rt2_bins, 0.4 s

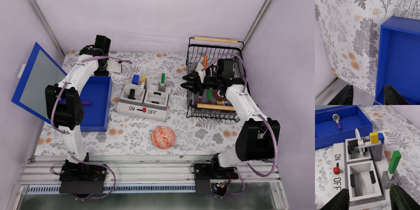R 349 -151 248, 33 85 -42, 93 -37 -1, 37. L 481 250 180, 49 18 -85, -87 0 -50, 31. Camera -165 8 937, 50 -4 -87, -2 -100 4

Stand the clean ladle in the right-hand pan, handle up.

0 128 128 128 128 128 128 152 108 160 113 136 163 126 170
